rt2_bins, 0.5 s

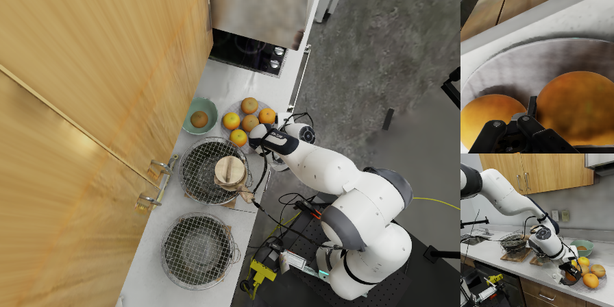R 534 -198 227, 44 -2 -90, 4 100 0, 73. Camera 353 220 1510, 18 -20 -96, -76 -65 0

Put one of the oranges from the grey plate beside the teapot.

0 174 147 203 142 116 129 161
